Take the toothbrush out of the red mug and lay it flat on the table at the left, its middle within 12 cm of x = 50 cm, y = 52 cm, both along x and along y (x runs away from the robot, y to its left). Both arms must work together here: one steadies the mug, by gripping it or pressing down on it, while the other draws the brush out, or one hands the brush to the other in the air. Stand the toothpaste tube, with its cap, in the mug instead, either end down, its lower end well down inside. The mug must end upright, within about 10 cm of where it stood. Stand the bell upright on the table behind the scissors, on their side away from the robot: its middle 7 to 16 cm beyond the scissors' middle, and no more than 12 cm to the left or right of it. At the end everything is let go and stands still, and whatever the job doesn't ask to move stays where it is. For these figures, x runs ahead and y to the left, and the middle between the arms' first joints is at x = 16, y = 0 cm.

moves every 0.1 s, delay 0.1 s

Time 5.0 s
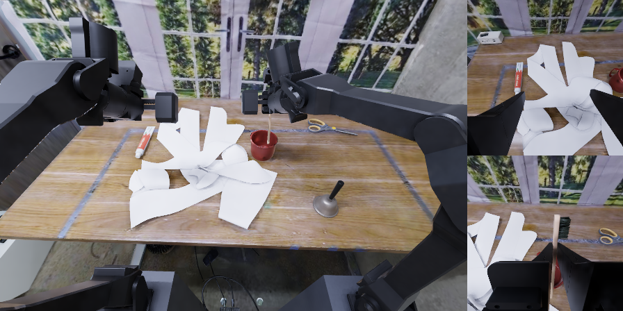C547 R527581377492555583599499510004 L448570354502567574600501497086

R477504471514474474497
R478504472516475474497
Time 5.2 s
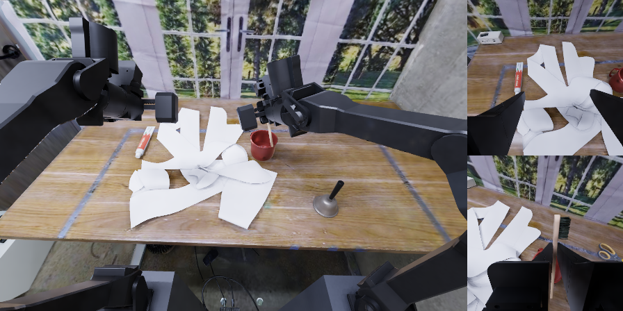C547 R522582371485549586594480528004 L448570354502567574600501497086

R478504472518476473497
R478504471519477474497
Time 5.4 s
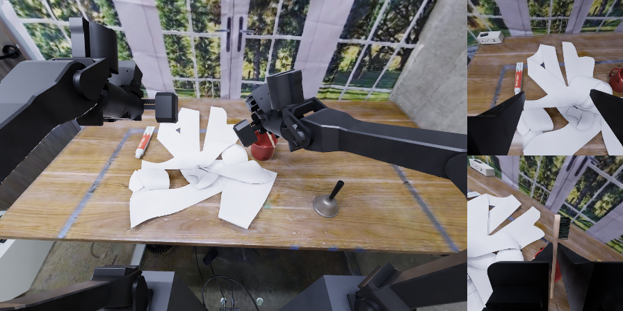C547 R518582366477543587582461541004 L448570354502567574600501497086

R479504471520478474497
R478504471521478474497
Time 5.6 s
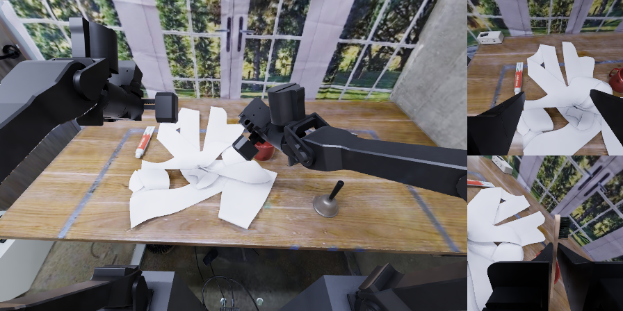C547 R513583360469536588566441547004 L448570354502567574600501497086

R478504471523479474497
R478504471525481475497 L509500499498503500483
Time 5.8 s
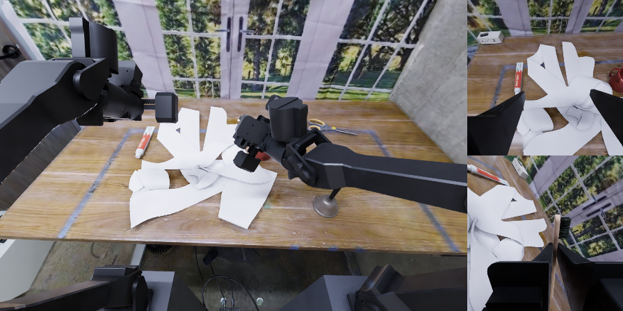C547 R509584355460529587546424546004 L448570354502567574600501497086

R477503470526482476497 L517500497496506500483
R477504470527484476497 L533500495492511501495
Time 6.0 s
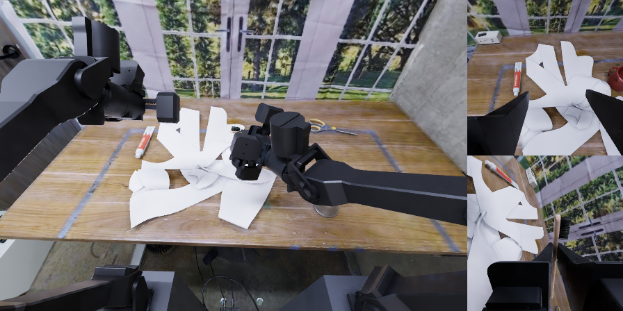C547 R504584349452522585526411537004 L450570354503569573600500495069

R478503470528485477497 L546501493489516501507
R479504471528487479497 L556501491486519502500
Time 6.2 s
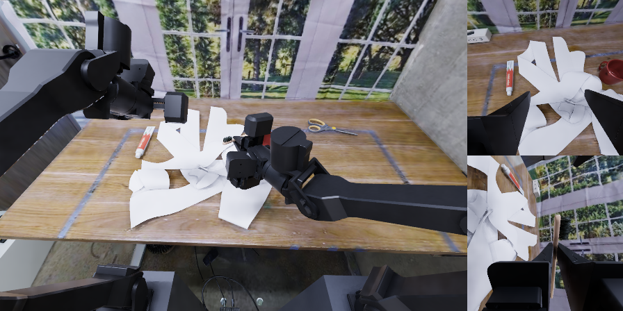C547 R500585343445514582507403521004 L457570353509573568599500486071

R480505473528488480497 L560501490485521503500
R485503479522492485497 L562501490485521504500
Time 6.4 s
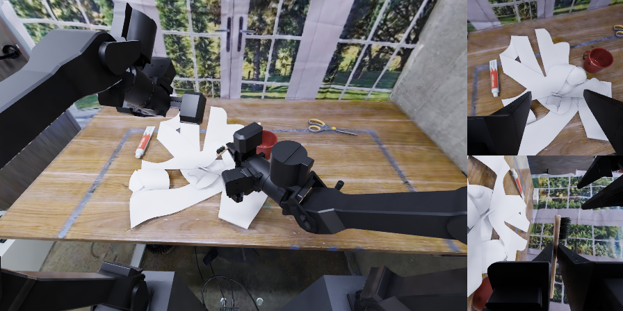C547 R495585337438507578491400502004 L469571351517580558596499473069

R489502485516494490497 L562500490486521505500
R495502493507497495497 L558501490487519506500
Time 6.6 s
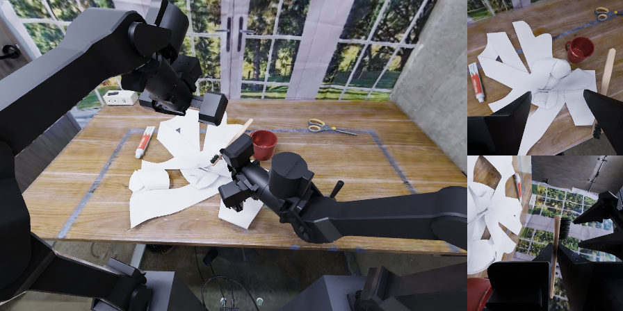C547 R492585333433502575482403486004 L481571349522586547591499459069

R499502498 L555501490488517506500
L541501493490512504500
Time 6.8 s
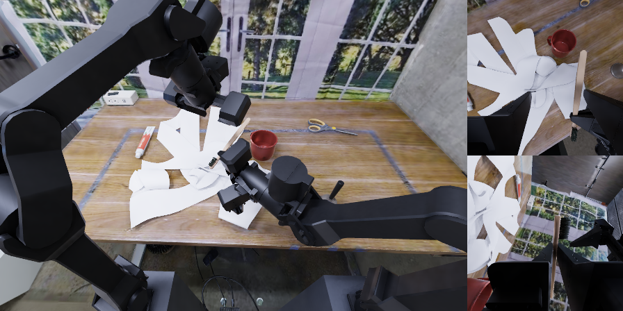C547 R491586332432501573479404482004 L493571347524590535585498447069

L530500495493509503500
L514500498497505502500
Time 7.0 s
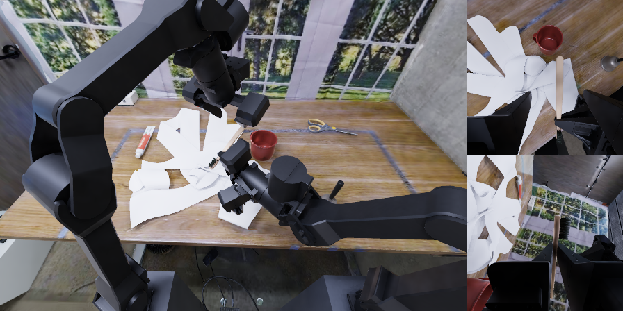C547 R491586332432501573479404482004 L501571346524593527581496441069

L505499499
L500500500
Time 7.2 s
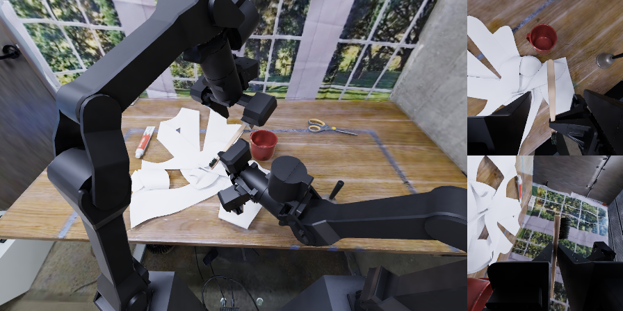C547 R491586332432501573479404482004 L504571345524594525579496439069

hold
hold
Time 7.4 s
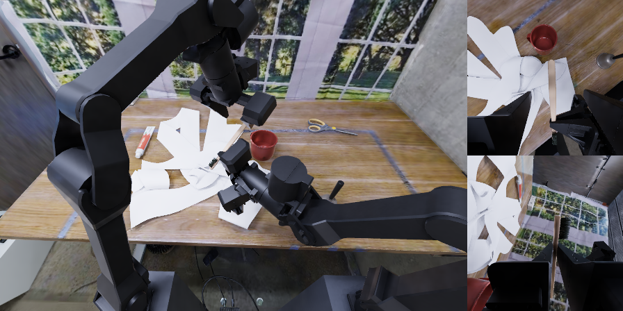C547 R491586332432501573479404482004 L504571345524594525579496439069

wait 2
L501510504500500500483
L503519508500500500483
L505522509500500500476
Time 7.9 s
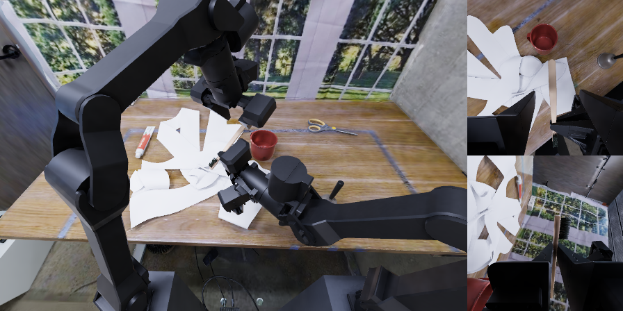C547 R491586332432501573479404482004 L504574346524594525579496439051

L504519508500500500489
L502511504500500500460
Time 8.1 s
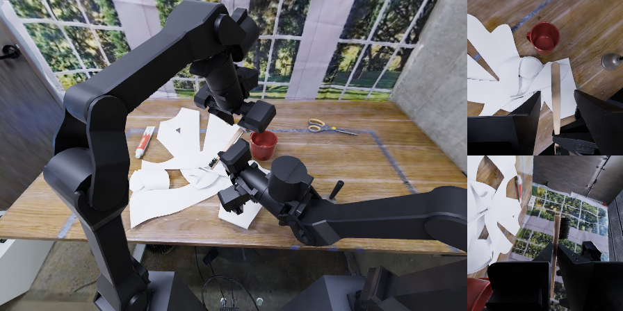C547 R491586332432501573479404482004 L505578348524594525579496439034

L500503501500500500475
L500499500500500500482
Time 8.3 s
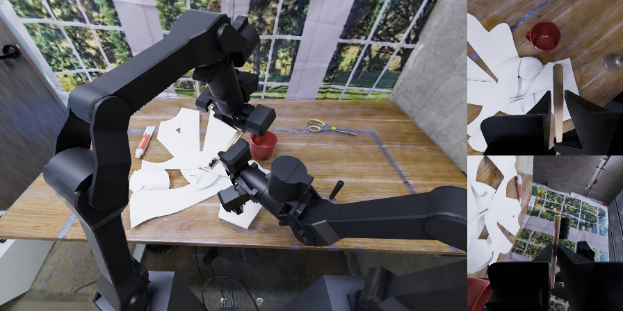C547 R491586332432501573479404482004 L505580349524594525579496439014

L500499500500500499491
L500499500500500500491
